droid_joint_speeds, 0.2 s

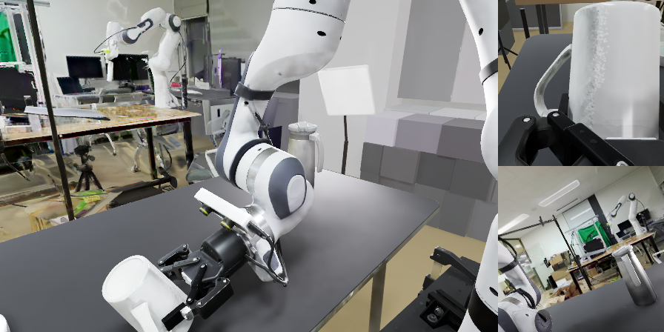R joints -6 31 15 -142 92 114 8, 360 294 69, -4 96 -29, 100 4 -1, 80. Camera -27 411 420, 75 -58 -32, -61 -79 0

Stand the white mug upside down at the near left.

[0.00, 0.09, 0.00, 0.05, 0.00, 0.02, -0.06, 0.54]
